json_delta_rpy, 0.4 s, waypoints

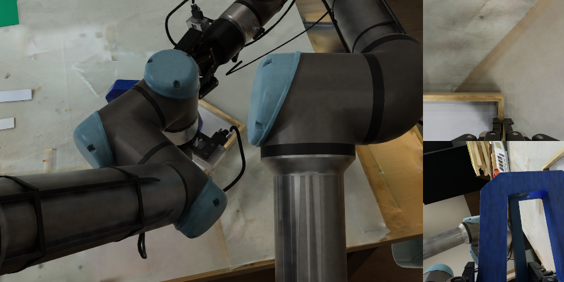R 574 0 146, -75 65 -10, -10 -27 -96, 59. L 456 -4 28, 0 0 -100, -80 60 0, 6. Camera 5 -12 872, 53 -6 -84, -4 -100 5

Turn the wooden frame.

{"right": {"position": {"x": 0.4, "y": 1.5, "z": 0.1}, "rotation": {"roll": -0.1, "pitch": -0.1, "yaw": 0.5}, "grip": 0.67}, "left": {"position": {"x": 3.8, "y": -22.8, "z": 0.0}, "rotation": {"roll": 0.0, "pitch": 0.0, "yaw": 10.6}, "grip": 0.00}}
